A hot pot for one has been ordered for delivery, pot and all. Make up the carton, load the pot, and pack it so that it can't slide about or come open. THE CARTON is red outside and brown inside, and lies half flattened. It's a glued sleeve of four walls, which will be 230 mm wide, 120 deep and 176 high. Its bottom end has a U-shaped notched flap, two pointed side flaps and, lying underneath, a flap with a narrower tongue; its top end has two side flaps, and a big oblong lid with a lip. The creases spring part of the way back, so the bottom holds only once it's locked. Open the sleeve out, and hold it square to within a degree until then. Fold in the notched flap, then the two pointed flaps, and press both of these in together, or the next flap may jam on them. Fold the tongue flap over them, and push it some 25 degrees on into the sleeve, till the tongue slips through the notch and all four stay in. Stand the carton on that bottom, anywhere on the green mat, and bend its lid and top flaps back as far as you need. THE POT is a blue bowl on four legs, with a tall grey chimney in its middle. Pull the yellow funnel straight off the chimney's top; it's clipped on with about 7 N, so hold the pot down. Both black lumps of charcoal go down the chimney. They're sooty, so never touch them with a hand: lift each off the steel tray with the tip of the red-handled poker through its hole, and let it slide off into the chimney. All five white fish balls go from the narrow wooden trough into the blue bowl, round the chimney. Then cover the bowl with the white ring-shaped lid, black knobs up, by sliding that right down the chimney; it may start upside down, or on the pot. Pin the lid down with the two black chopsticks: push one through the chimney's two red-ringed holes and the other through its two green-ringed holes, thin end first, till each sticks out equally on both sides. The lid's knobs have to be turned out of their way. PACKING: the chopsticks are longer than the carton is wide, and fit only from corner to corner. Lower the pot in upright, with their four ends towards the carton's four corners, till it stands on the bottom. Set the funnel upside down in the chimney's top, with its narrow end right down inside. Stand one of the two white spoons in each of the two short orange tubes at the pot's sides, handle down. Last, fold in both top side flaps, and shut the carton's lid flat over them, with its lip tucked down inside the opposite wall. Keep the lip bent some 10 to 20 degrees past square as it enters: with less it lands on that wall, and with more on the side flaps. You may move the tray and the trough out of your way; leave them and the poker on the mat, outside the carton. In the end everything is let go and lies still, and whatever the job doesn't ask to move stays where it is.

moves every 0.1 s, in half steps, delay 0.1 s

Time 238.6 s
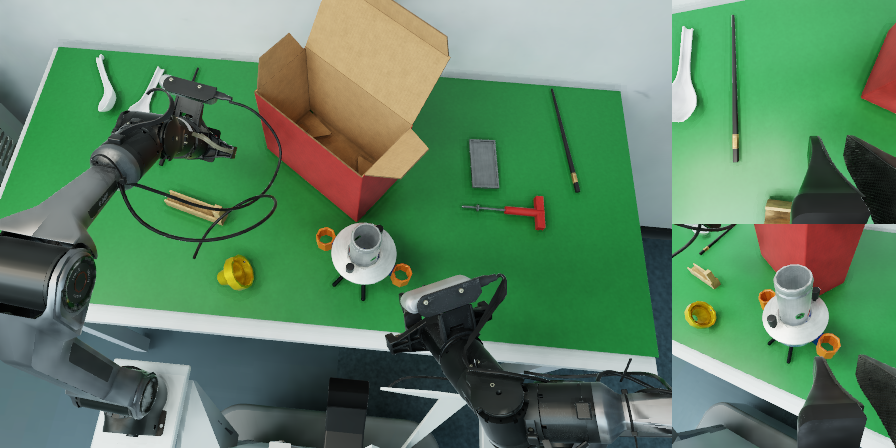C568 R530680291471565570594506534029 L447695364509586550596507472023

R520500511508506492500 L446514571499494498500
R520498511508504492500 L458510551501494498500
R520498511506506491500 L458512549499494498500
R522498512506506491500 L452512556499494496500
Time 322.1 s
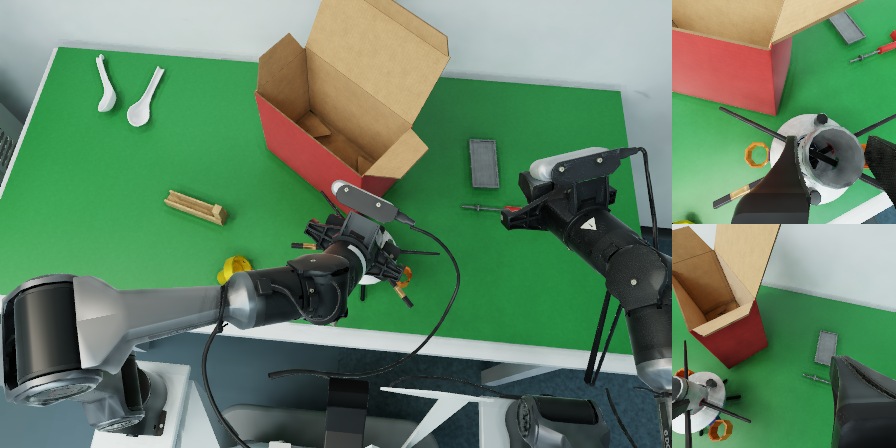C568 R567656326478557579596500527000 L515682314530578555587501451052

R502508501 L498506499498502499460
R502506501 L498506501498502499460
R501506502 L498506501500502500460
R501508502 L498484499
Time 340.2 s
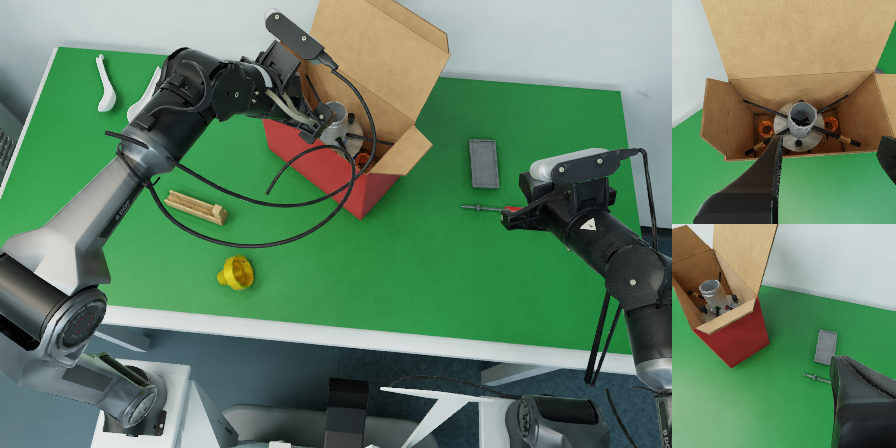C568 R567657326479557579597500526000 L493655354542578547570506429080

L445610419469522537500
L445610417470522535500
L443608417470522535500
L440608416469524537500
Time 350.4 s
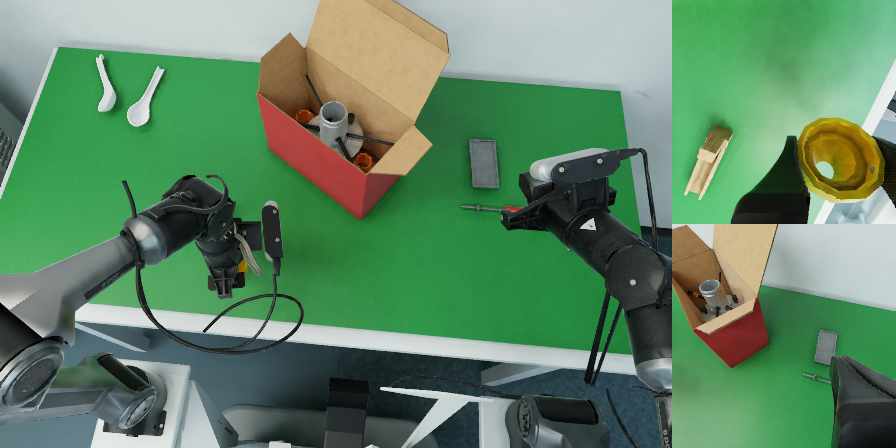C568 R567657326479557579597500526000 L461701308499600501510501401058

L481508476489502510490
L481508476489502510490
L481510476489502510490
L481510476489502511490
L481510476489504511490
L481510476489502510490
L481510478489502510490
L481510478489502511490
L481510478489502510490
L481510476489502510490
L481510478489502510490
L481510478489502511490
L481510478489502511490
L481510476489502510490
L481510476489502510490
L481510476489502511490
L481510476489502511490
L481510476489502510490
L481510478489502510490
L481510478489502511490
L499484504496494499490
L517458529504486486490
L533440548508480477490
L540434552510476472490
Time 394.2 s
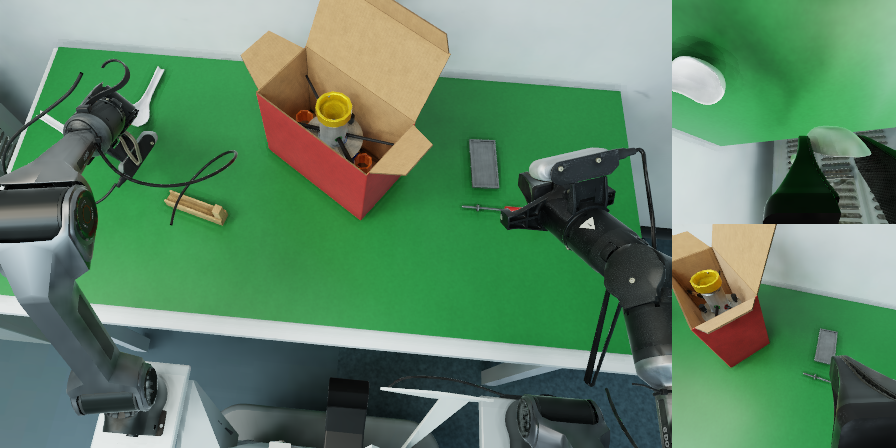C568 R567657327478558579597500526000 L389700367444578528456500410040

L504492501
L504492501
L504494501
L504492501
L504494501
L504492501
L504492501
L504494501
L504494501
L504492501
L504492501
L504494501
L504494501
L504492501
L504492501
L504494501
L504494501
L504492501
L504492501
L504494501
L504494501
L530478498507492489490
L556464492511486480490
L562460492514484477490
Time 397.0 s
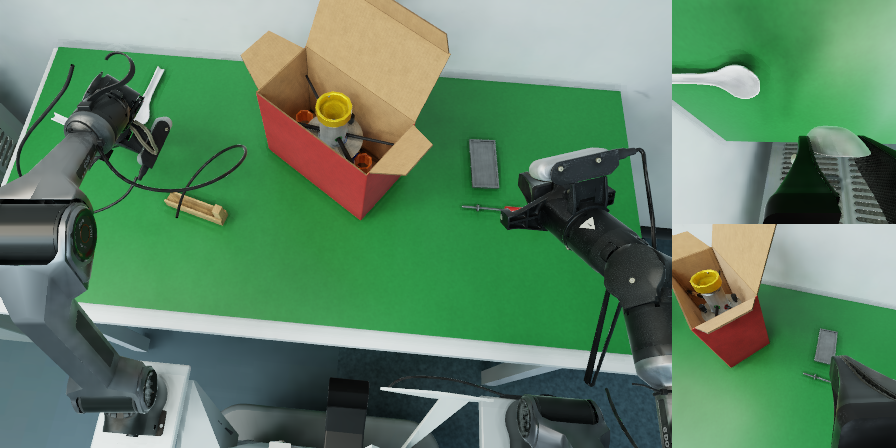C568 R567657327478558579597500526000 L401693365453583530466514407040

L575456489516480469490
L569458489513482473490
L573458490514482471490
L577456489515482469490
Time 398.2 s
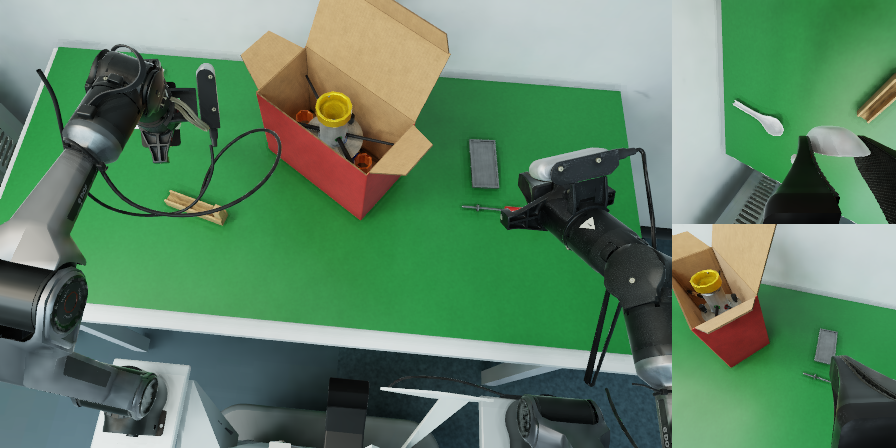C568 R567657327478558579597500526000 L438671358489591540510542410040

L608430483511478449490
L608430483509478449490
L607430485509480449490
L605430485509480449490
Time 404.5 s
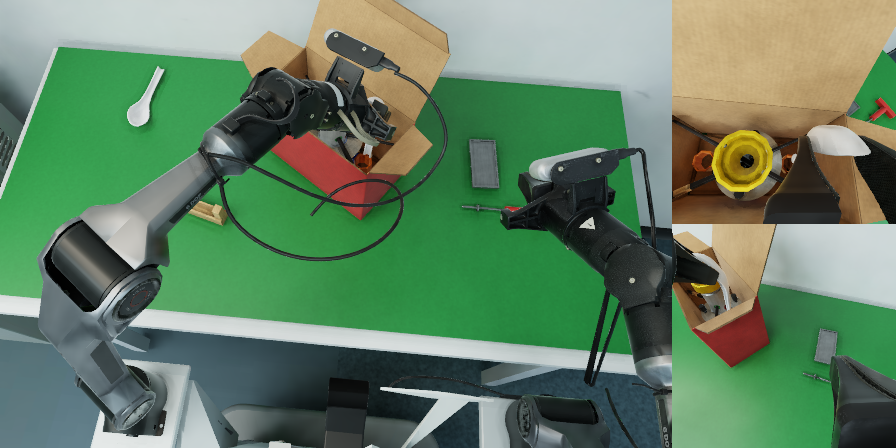C568 R567657327478558579597500526000 L518663356550572547577488437039

L495530497
L493532496
L495532497
L495530495
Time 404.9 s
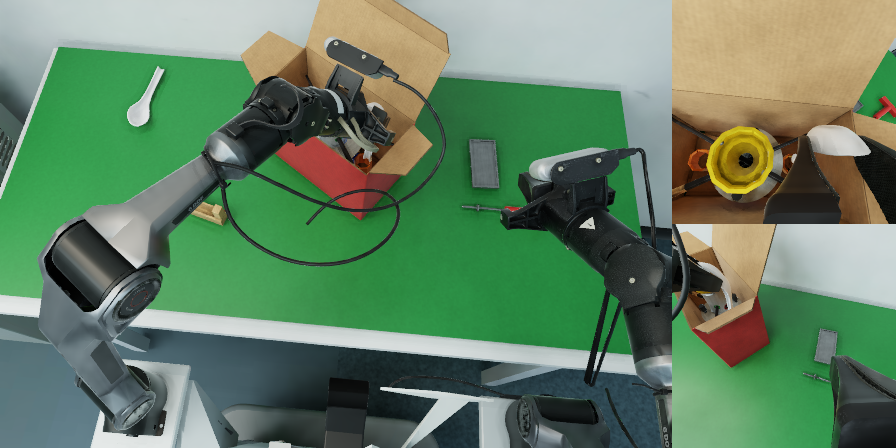C568 R567657327478558579597500526000 L517666356550572548577488438039

L497542497494502507490
L496556499489502511490
L496570499486502515490
L494582498483502518490
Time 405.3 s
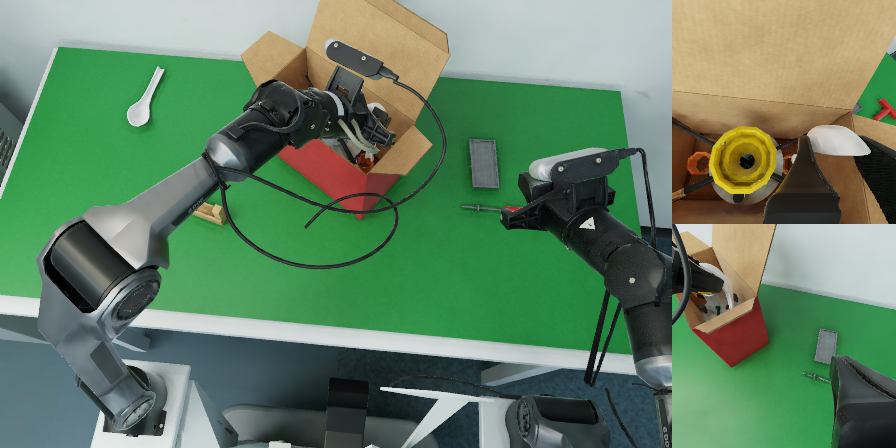C568 R567657327478558579597500526000 L518667356551571548577487438039

L492594500480502522490
L488598499477500523490
L487568501483500518490
L488538497487498511490
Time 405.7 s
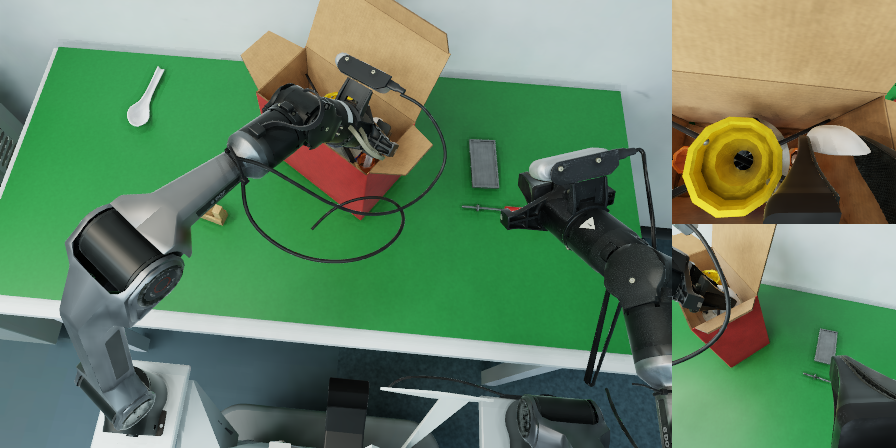C568 R567657327478558579597500526000 L519679357545579541577489438039

L493518496492500506514
L491508496495500505508
L491508496497500503505
L490508497
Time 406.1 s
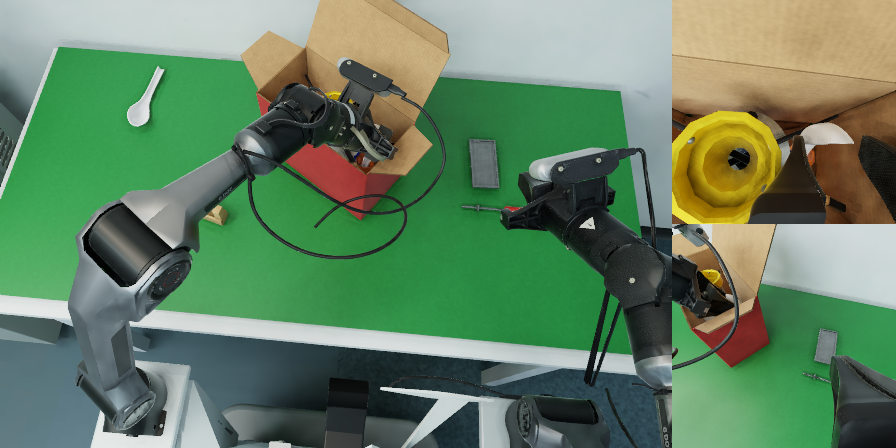C568 R567657327478558579597500526000 L518681357543581539578489438048

L492508498
L492508498
L490506497
L486486492
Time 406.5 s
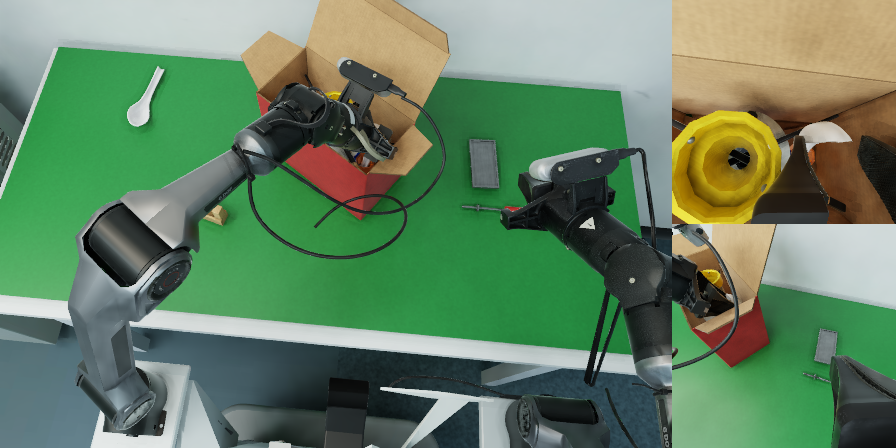C568 R567657327478558579597500526000 L518681357543581539578489438047

L481464487
L474438481
L470416480
L463400476
L456390472
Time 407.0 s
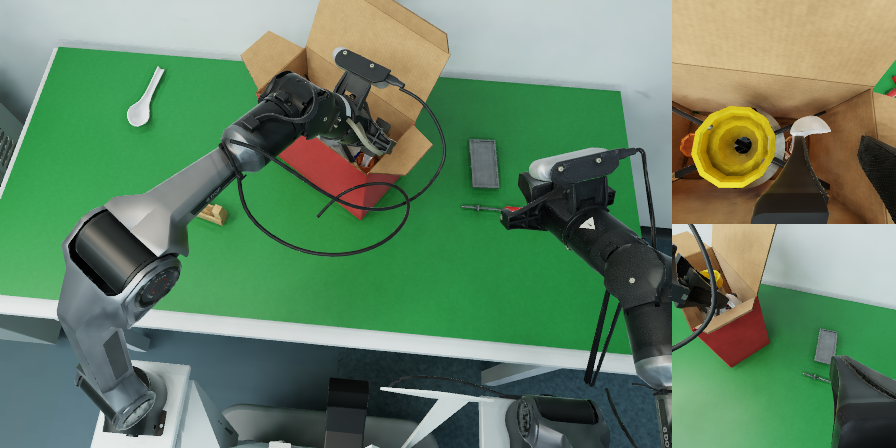C568 R567657327478558579597500526000 L517672354544581538577488438047

L462424478
L473462487
L481494495497498505500
L484504500497498505500
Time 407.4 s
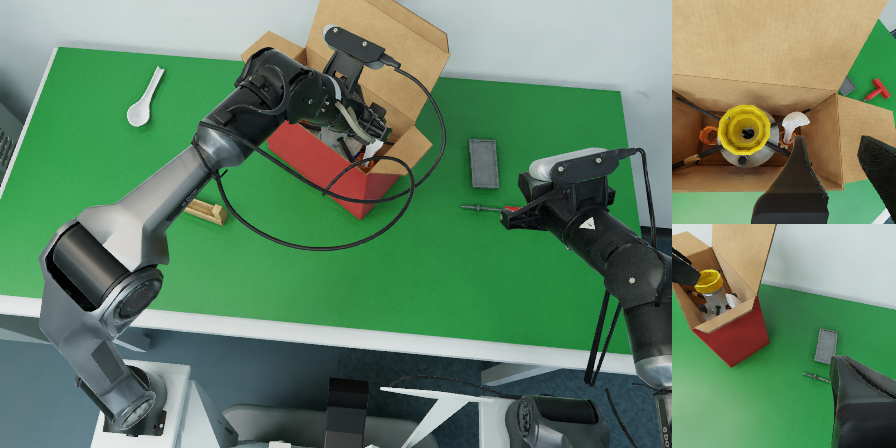C568 R567657327478558579597500526000 L514660351544581538577488437047

L484502500
L485504502
L485504502
L485504502
L485504500
L487504501
L487504501
L485504500
L485504500
L485504500
L487504501
L485504500
L487502501
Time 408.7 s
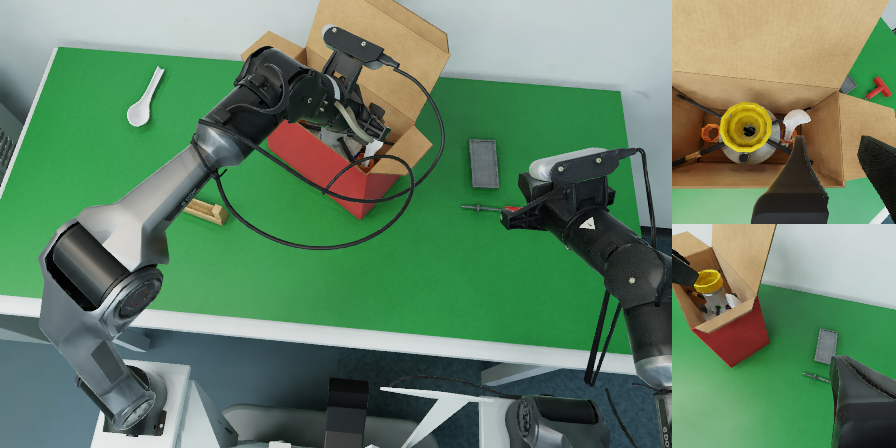C568 R567657327478558579597500526000 L513660351544582538577488438047

L489502501
L489502501
L492502500
L492502500
L492502500
L492502500
L492502500
L492502500
L494500500
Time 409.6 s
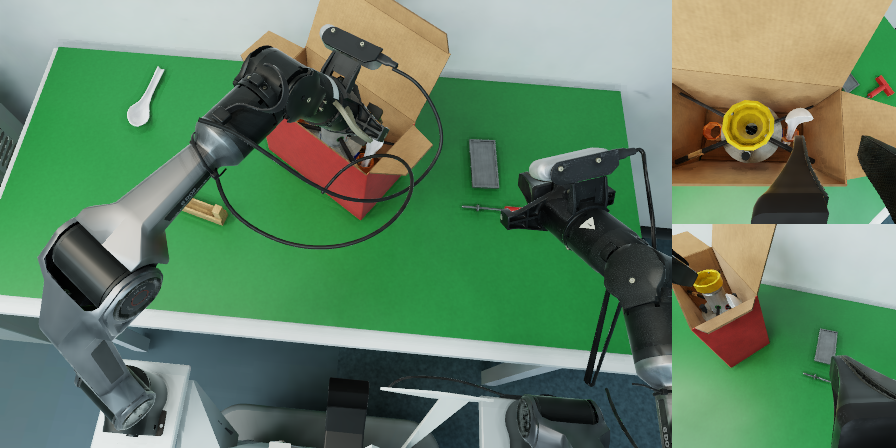C568 R567657327478558579597500526000 L513660351543582538578488438047

hold
hold
hold
hold
L474498512494488492512
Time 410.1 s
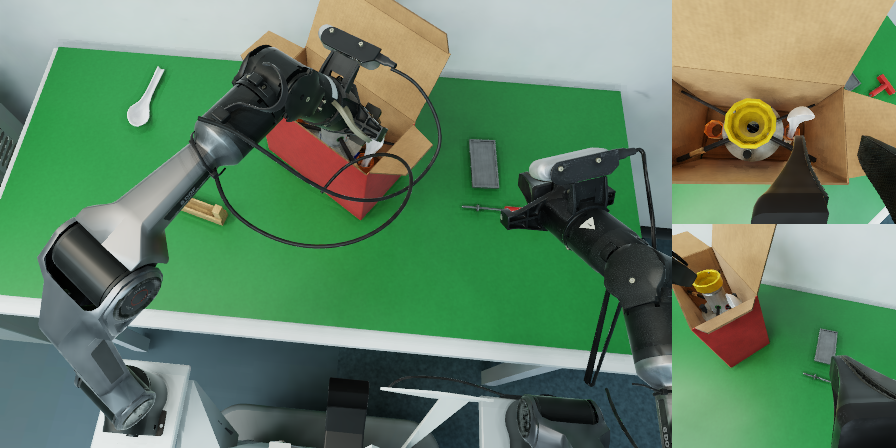C568 R567657327478558579597500526000 L512660351542582538578488438047

L452498526488474484512
L434498536483464477506
L434498538482462473500
L437496535484462473500
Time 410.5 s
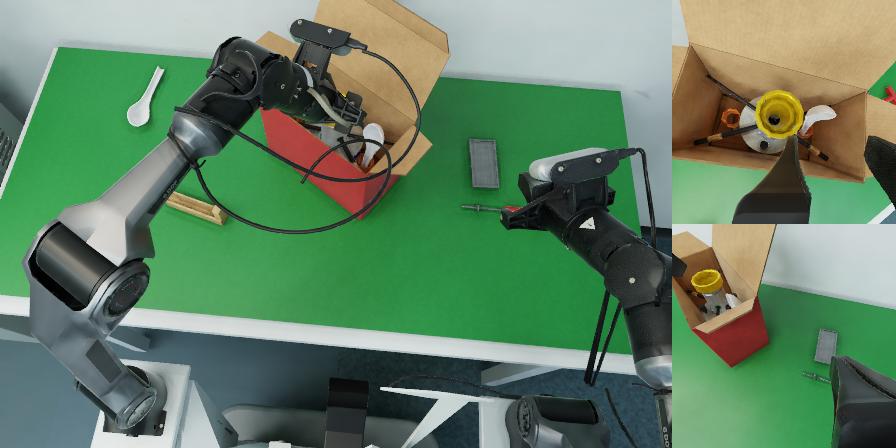C568 R567657327478558579597500526000 L505660355541582539584482448058

L439496534484460473500
L441496534484458473500
L443496535486458474500
L446498533486458474500
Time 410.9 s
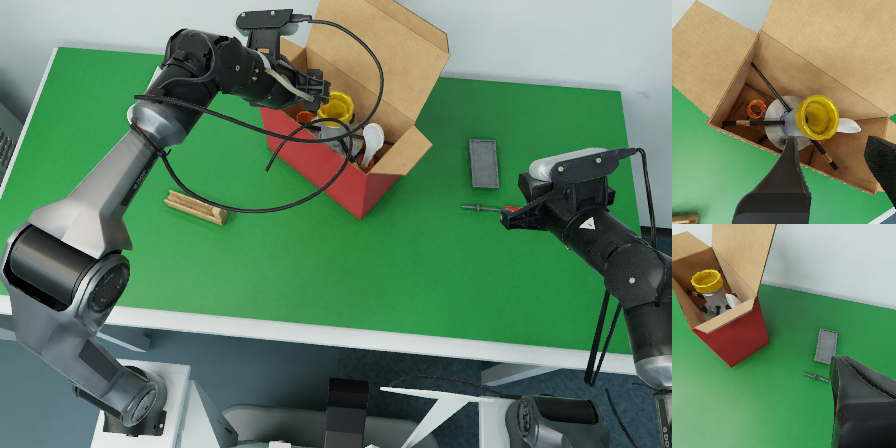C568 R567657327478558579597500526000 L491660361542580542590466474058

L446498531488458474500
L447498529488456476500
L449500530487456478500
L451500530489454479500
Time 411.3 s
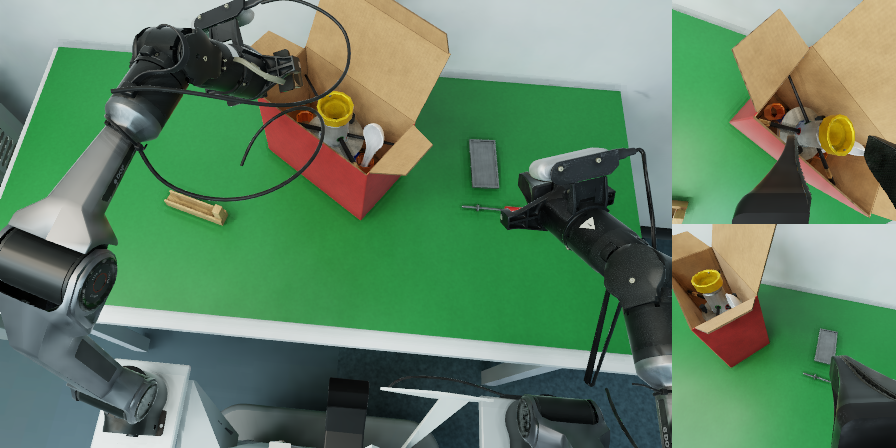C568 R567657327478558579597500526000 L481660366541579546589455499058

L453502531489454479500
L453506529491454479500
L453508529491454481500
L453510529492454483500
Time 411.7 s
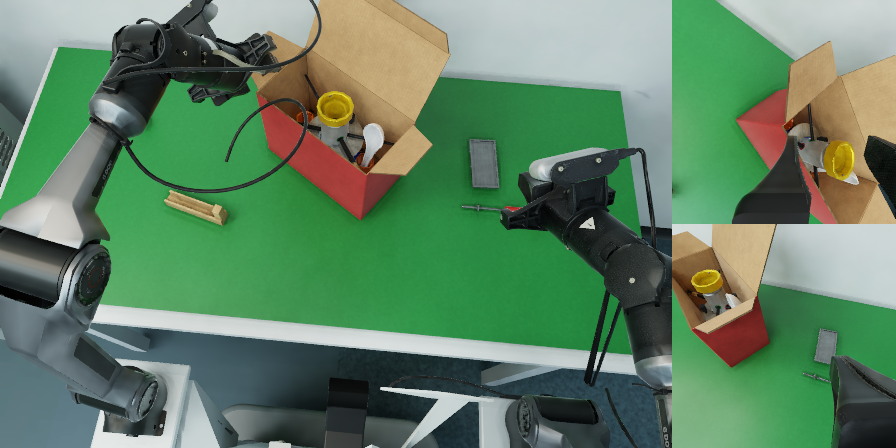C568 R567657327478558579597500526000 L474660371537578551580446524058

L453512529492454483500
L455516529492454483500
L455520529492454483500
L457524530492454483500
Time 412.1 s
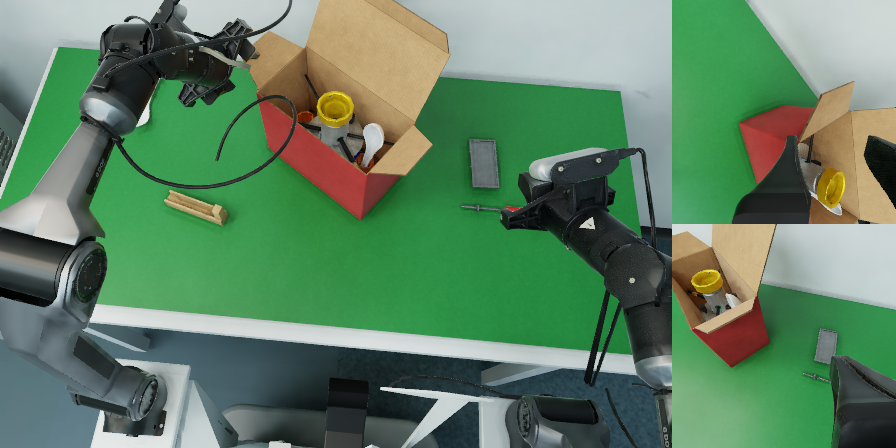C568 R567657327478558579597500526000 L467661374531577555568441544058

L457530530492454483500
L455532528492454481500
L456534526492454481500
L456536524495454480500
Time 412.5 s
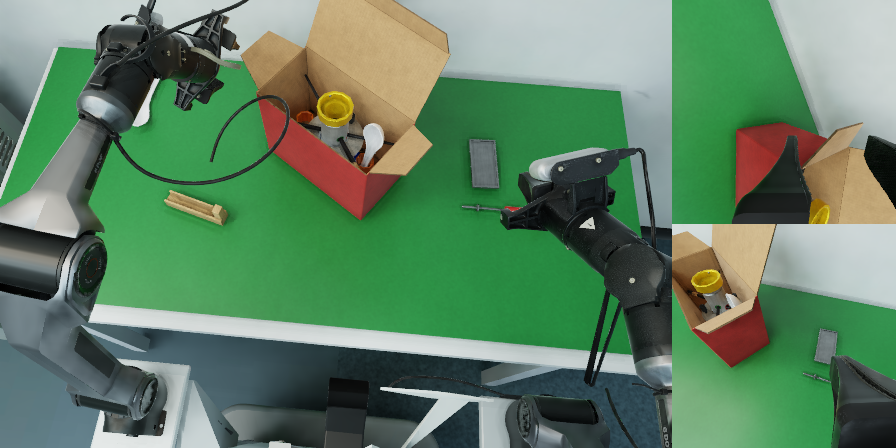C568 R567657327478558579597500526000 L459663379523577559545438564058

L458536524495456480500
L457538522495456478500
L455538521494456478500
L456540519494458476500
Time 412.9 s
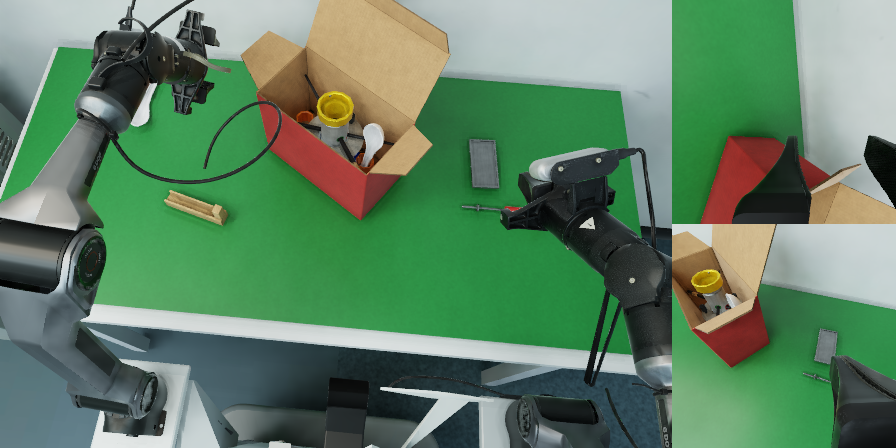C568 R567657327478558579597500526000 L452667382516577562519436574058

L456542517494458476500
L455544515496460474500
L455544513497460472500
L455544513497460472500
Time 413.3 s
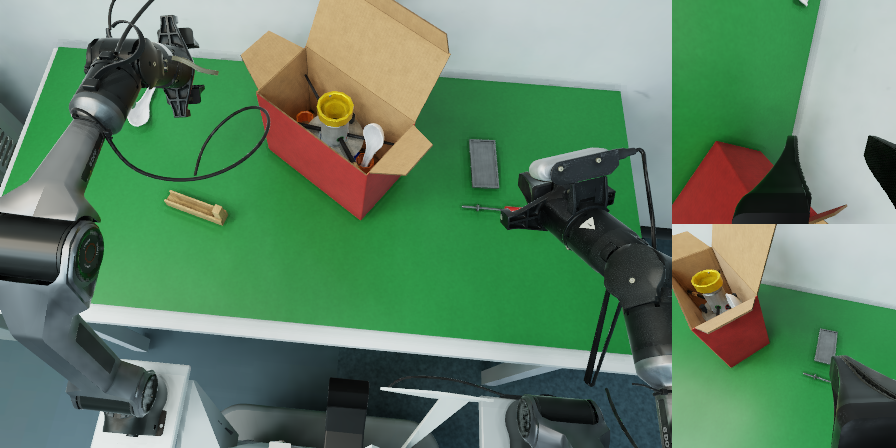C568 R567657327478558579597500526000 L445672384511577563492437577058

L457544513498460470500
L462544511498462468500
L467540508498468470500
L473536507498474477500
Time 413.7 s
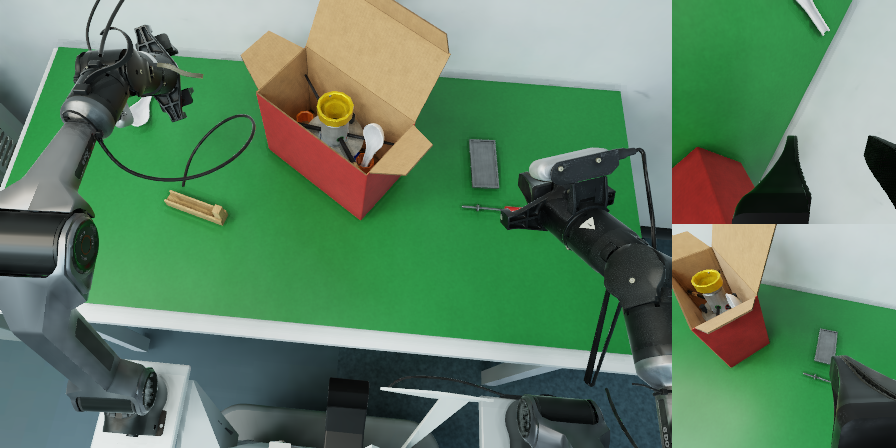C568 R567657327478558579597500526000 L437678386508576564467441574058

L484526504498484485500
L489524503499486487500
L489522503499488487500
L489524503499486487500
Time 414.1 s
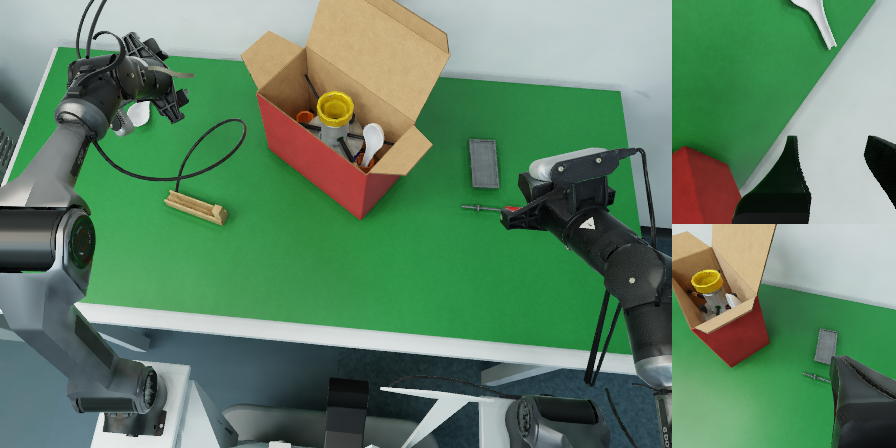C568 R567657327478558579597500526000 L434680387508576565455445570058

L487524503499486487500
L489524503499486487500
L487524503499488487500
L491520502499490489500
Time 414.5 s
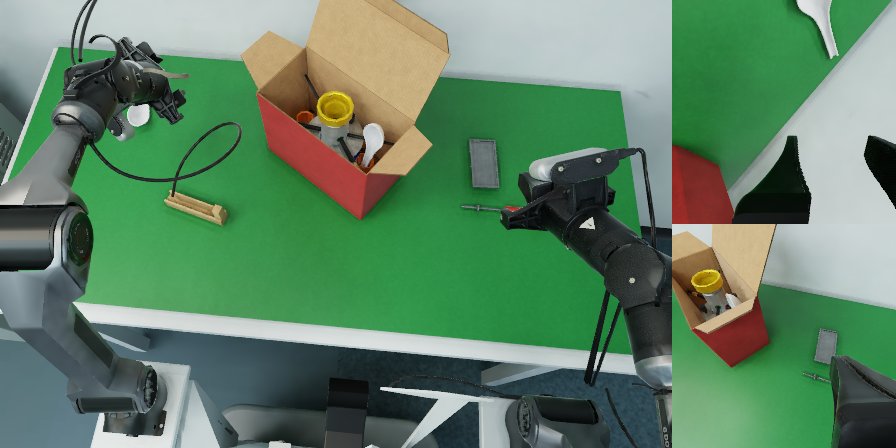C568 R567657327478558579597500526000 L431682387508575566447447566058

L496518501498494493500
L499514502
L501514502
L501512502
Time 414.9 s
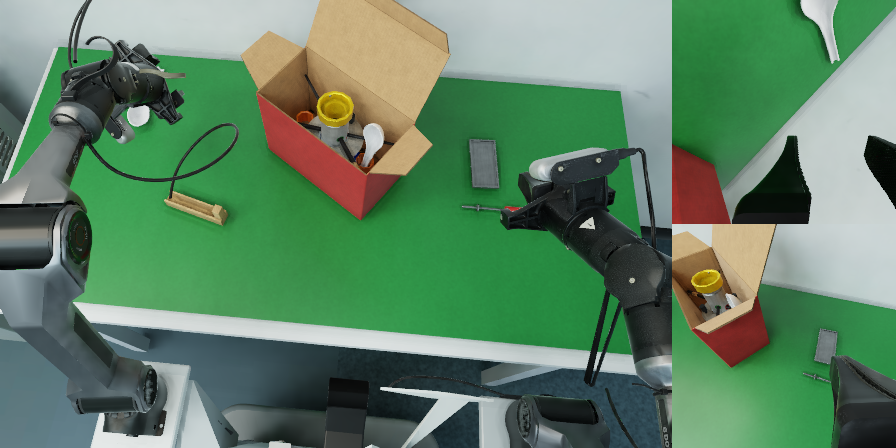C568 R567657327478558579597500526000 L430683387508575566444449565058

L501512502
L501510502
L501510502
L501510502
L501510502
L501510502
L501510502
L501508502
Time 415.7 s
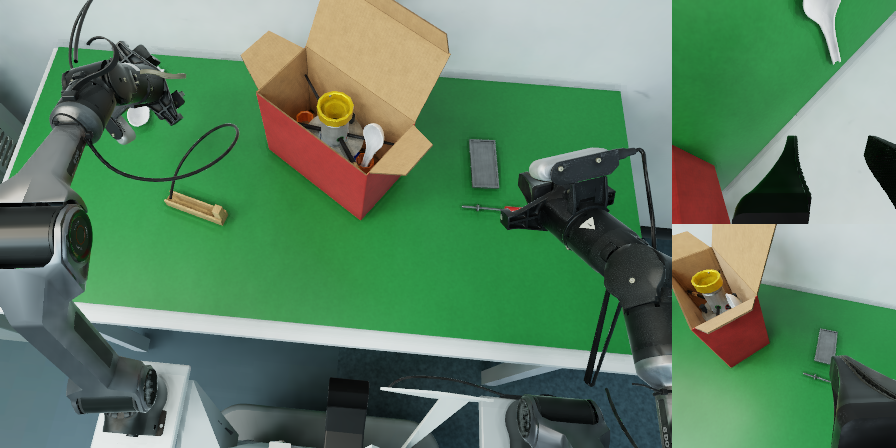C568 R567657327478558579597500526000 L430684387508575565443450565058

L502504501
hold
L485514502501488488500
L470526502502476478500
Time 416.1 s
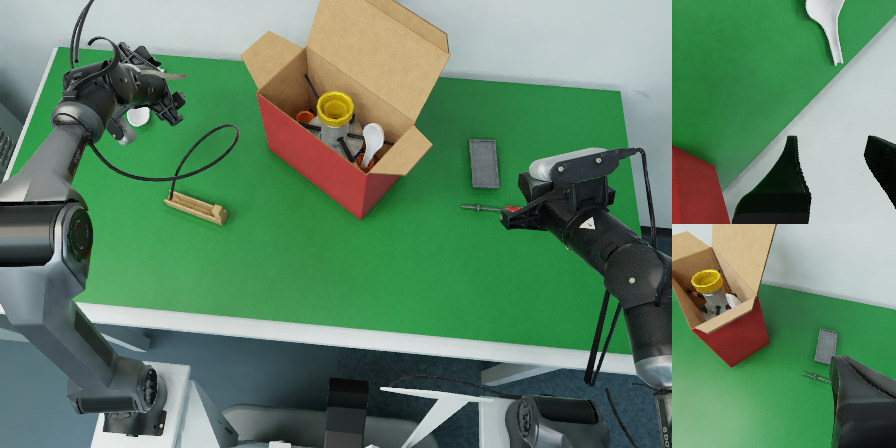C568 R567657327478558579597500526000 L430684387508576565442450565058

L458536503502466469500
L454542500500462469500
L454540500500462467500
L454538500500462467500
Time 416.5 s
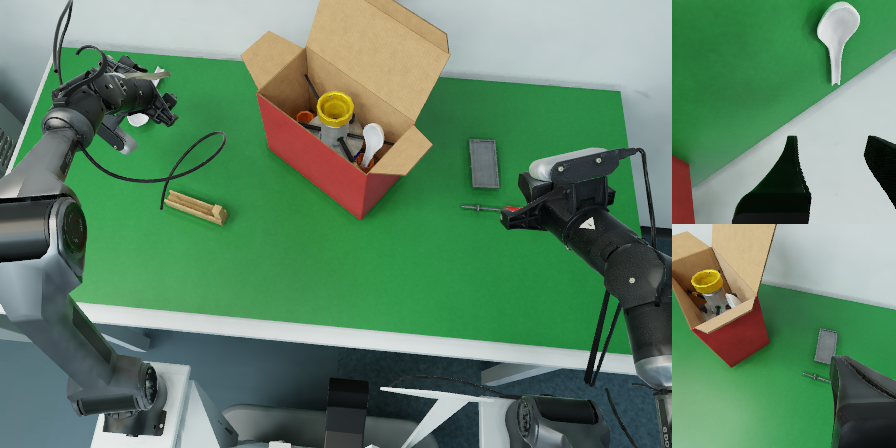C568 R567657327478558579597500526000 L424689388508574567425460553058

L454538500500462467500
L455538498500462469500
L469528498501474480500
L474526497501476482500
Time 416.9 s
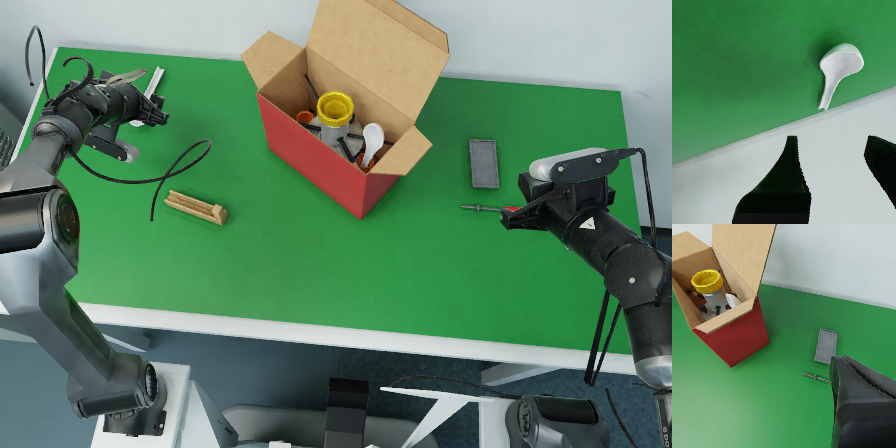C568 R567657327478558579597500526000 L416694388506572569409475534058

L474524497500478484500
L474526497499478481500
L480520497499486487500
L485518496498488491500
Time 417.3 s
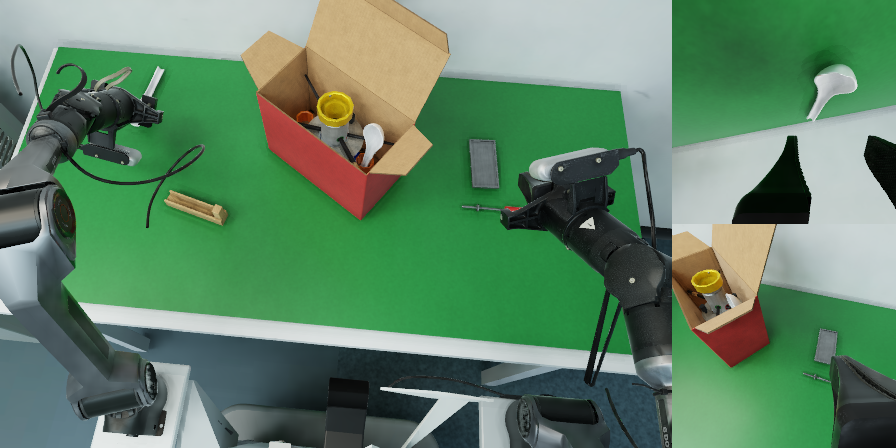C568 R567657327478558579597500526000 L412697388505572570404484523058

L486516496500488492500
L486518496498488491500
L485520496499486489500
L485520494498488491500
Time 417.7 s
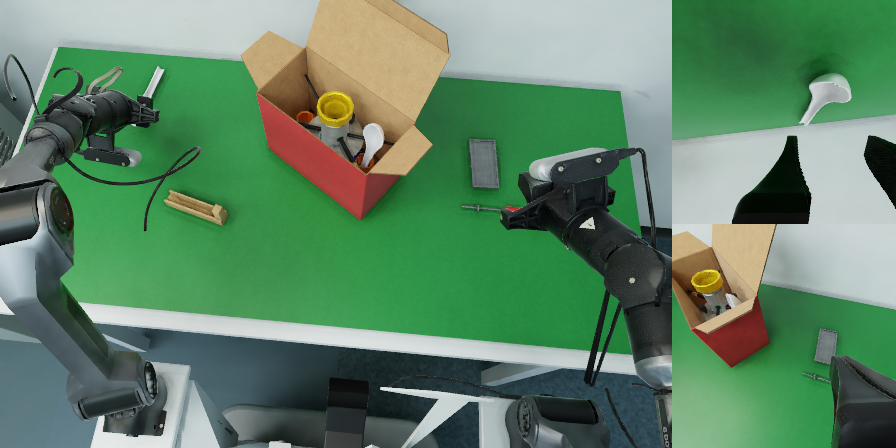C568 R567657327478558579597500526000 L409699388504571570402489516058

L485518494498486491500
L491514496500490494500
L495510497499494496500
L499510496
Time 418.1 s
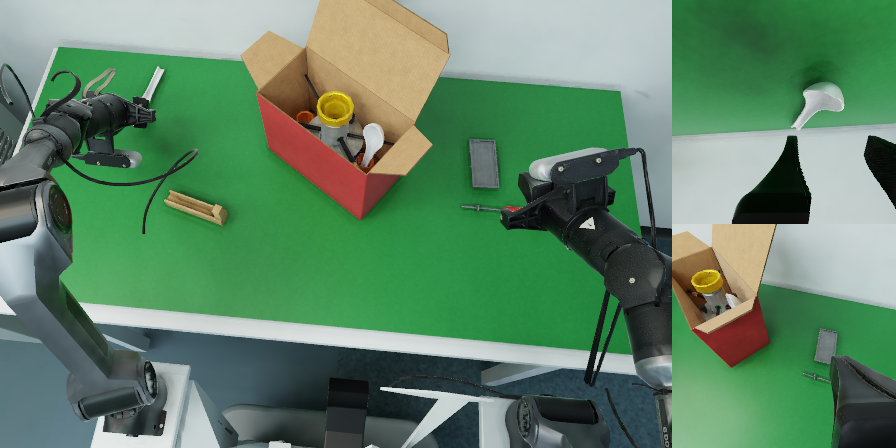C568 R567657327478558579597500526000 L407700388502571570401493510058

L499508496
L499508496
L501508496
L501508496
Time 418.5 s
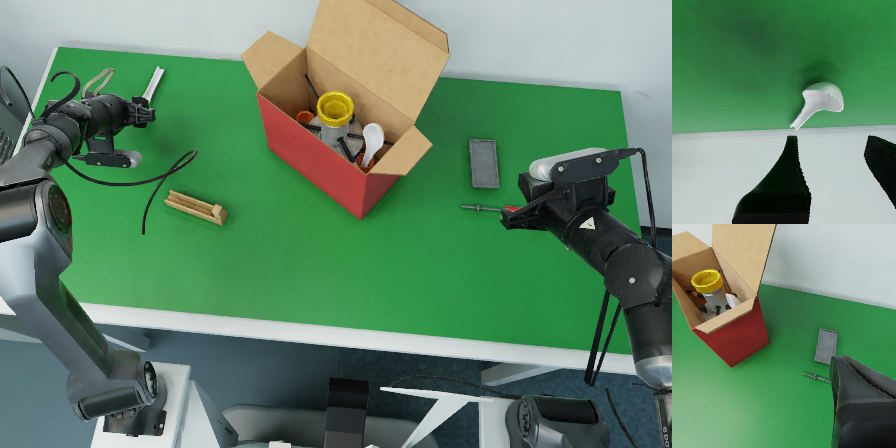C568 R567657327478558579597500526000 L407700388502571570401494509058

L501508496
L501508496
L501508496
L501508496
L501508496
L501508496
L501508496
L501508496
L501504498
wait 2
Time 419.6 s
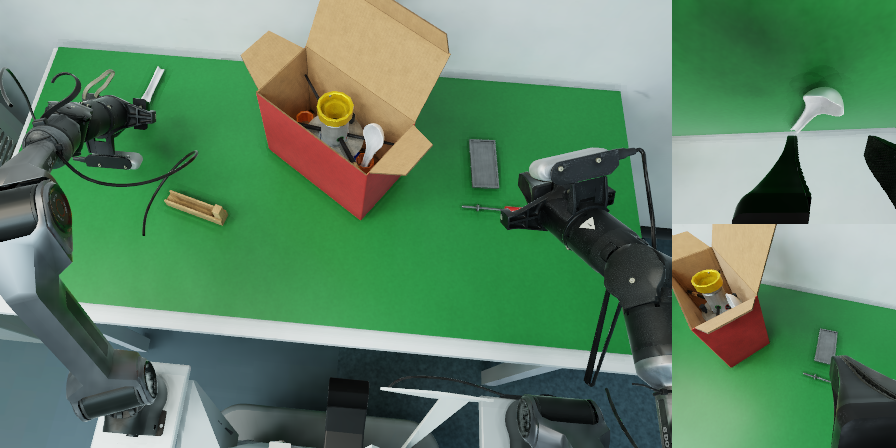C568 R567657327478558579597500526000 L407701387502571570401494509058

hold
L500524506499500498500
L501548511496500493500
L502564517494502490500
L501564521494500490500
L502542517498502491500
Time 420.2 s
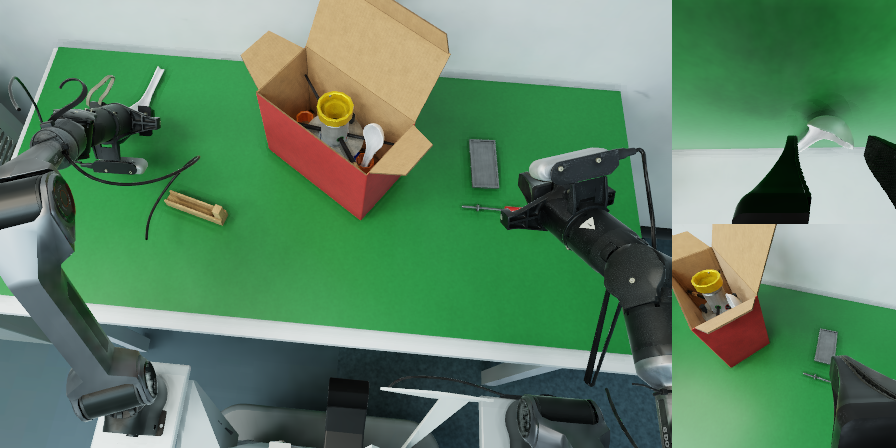C568 R567657327478558579597500526000 L407709388504574568400497509058

L503520513
L504502509
L504496509
L505496505502502499460
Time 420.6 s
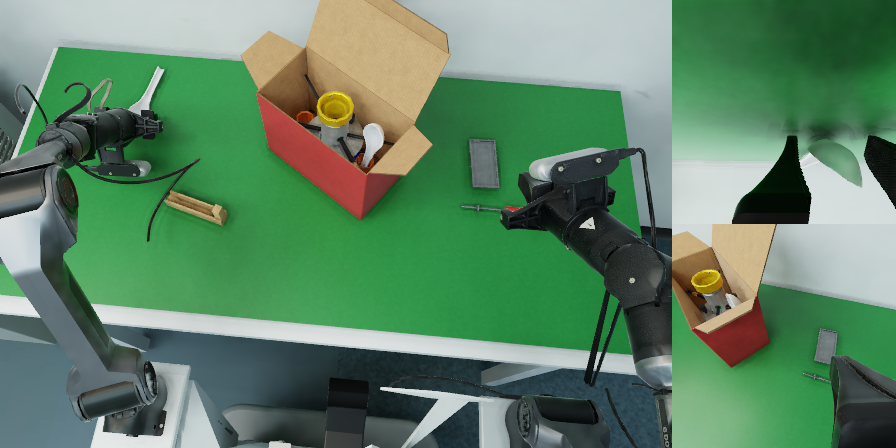C568 R567657327478558579597500526000 L406715389505574567400500508058

L505496505501502498460
L505496503501502498460
L505496503501502498467
L505496503501502498467
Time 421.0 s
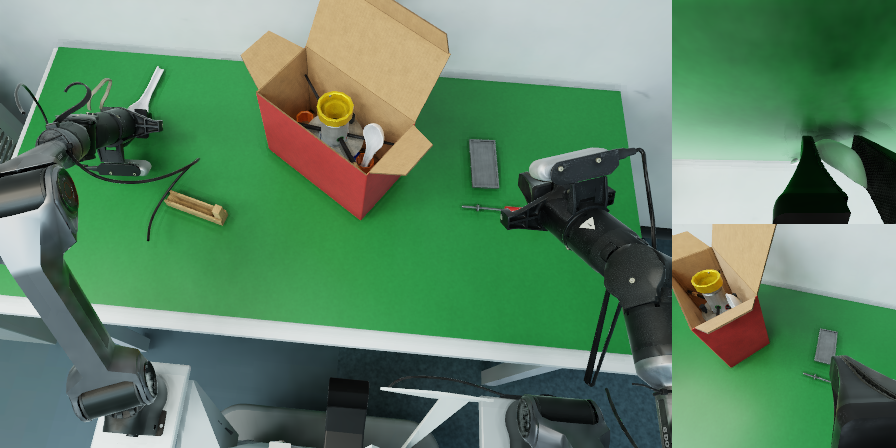C568 R567657327478558579597500526000 L406715390506574567400500508034

L505496503501502498467
L504468499504502499490
L505440497506504500490
L504416493509504498490
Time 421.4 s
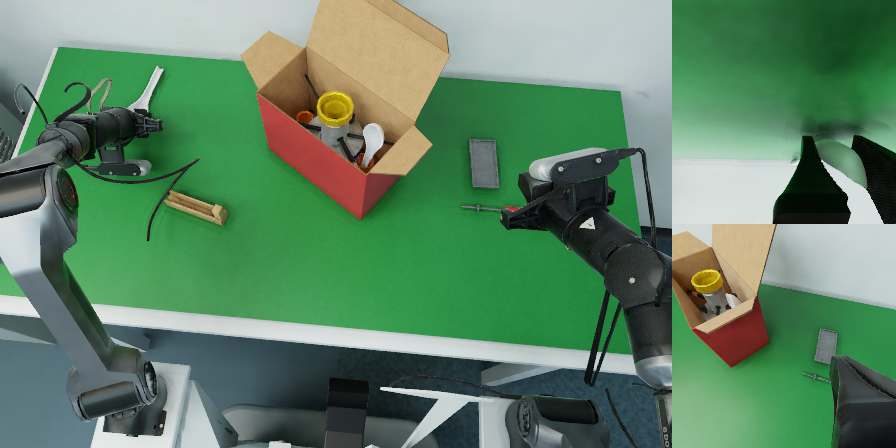C568 R567657327478558579597500526000 L406715390505574567400501507034

L504406491511504499490
L504434491507502498490
L506464493
L507486496
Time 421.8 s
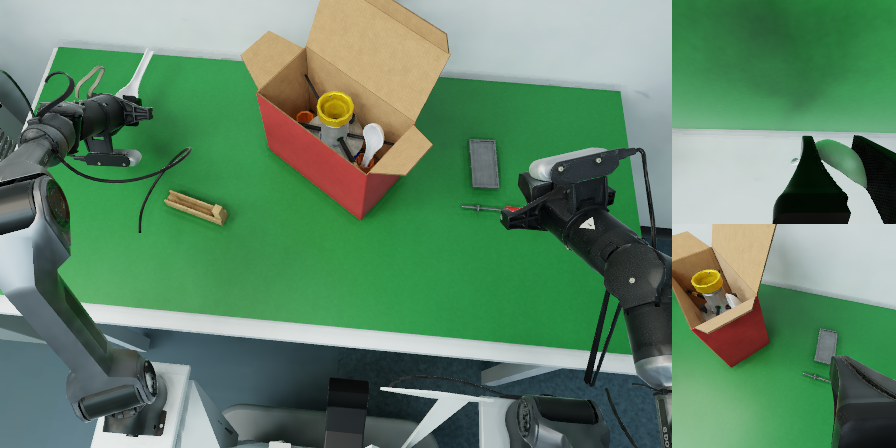C568 R567657327478558579597500526000 L406702389506571571400500508034

L507492496
L507490498
L507490498
L507490498
L507490498
L507490498
L506488500
L506488500
L506488500
L506488500
L506488500
L506488500
L506488500
L504490499
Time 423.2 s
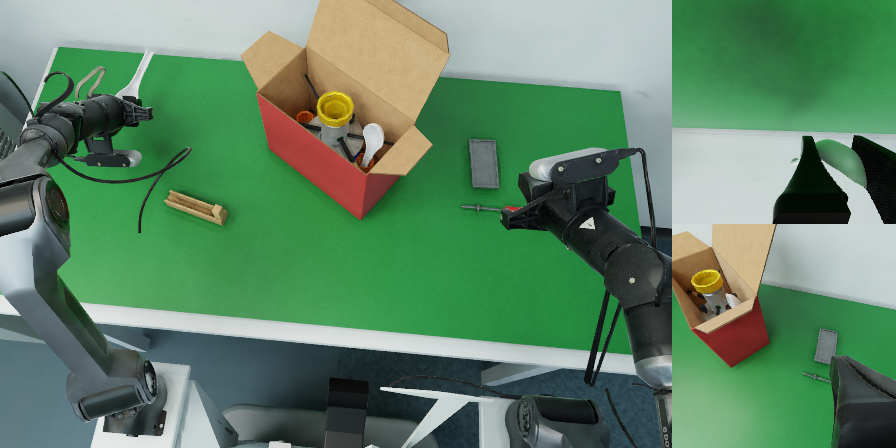C568 R567657327478558579597500526000 L406702389506571570400501508034

L502492501
L502496501
hold
hold
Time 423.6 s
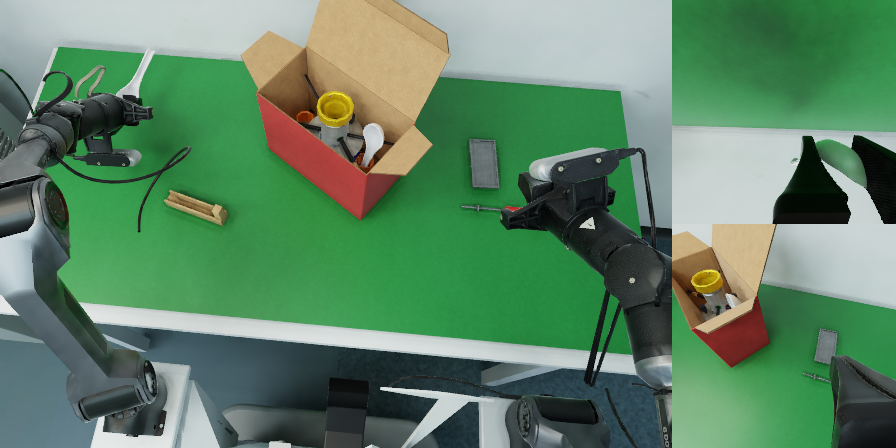C568 R567657327478558579597500526000 L407701388507571570400501509034

L513476506506514508490
L527456509513528514490
L538440512520538520490
L543432516522540520490
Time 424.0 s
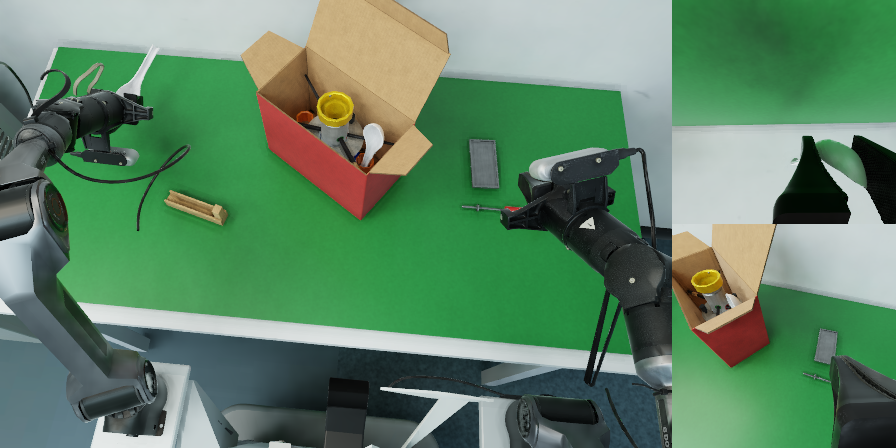C568 R567657327478558579597500526000 L409698389510569572402496517034

L543432518524540519490
L545432516524540519490
L547430517526540519490
L547428517528540520490
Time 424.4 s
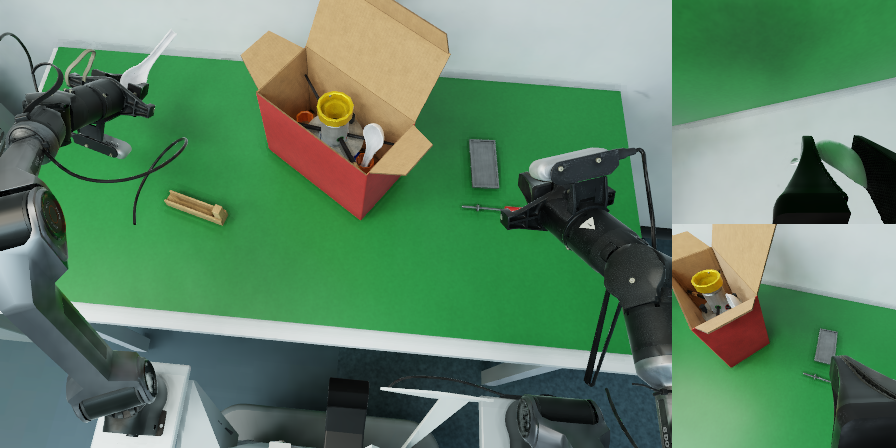C568 R567657327478558579597500526000 L414688390519562576409483537034

L548428515528540520490
L546430512528540520490
L547432510528540518490
L547434508530540518490
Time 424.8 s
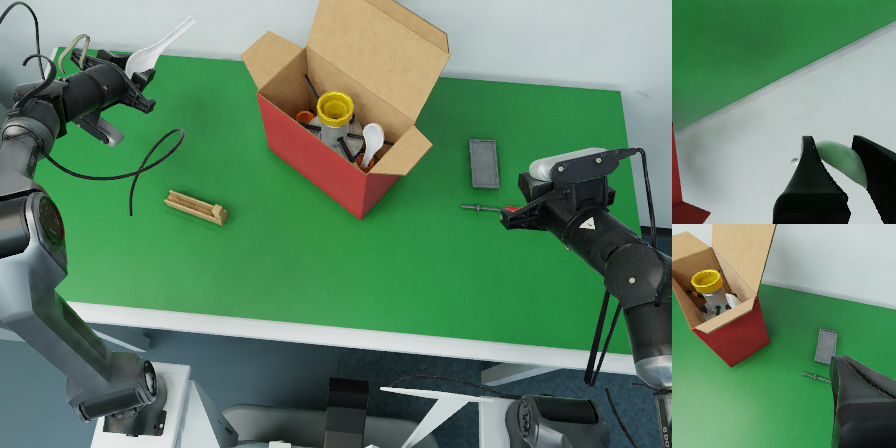C568 R567657327478558579597500526000 L421678391530554579421468552034

L548436505530538518490
L548438505530538518490
L551442501530538518490
L554444500528540518490
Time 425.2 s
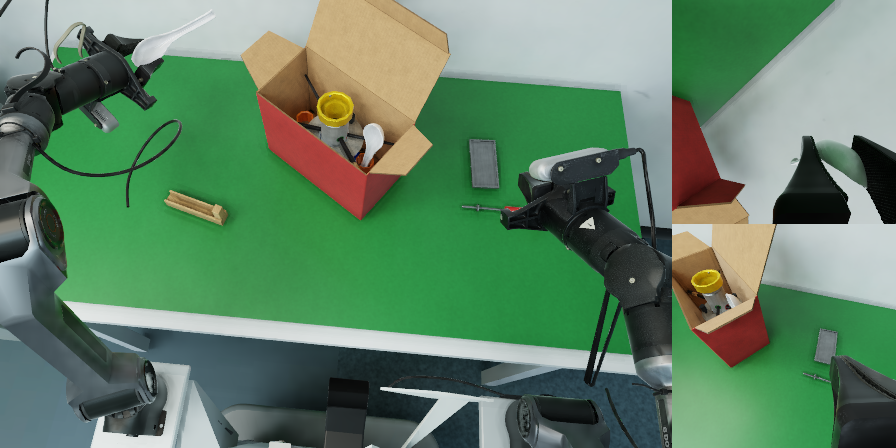C568 R567657327478558579597500526000 L427670392541547578438452562034

L559450495528542520490
L562452494528542520490
L565462488525542521490
L568468485523542521490
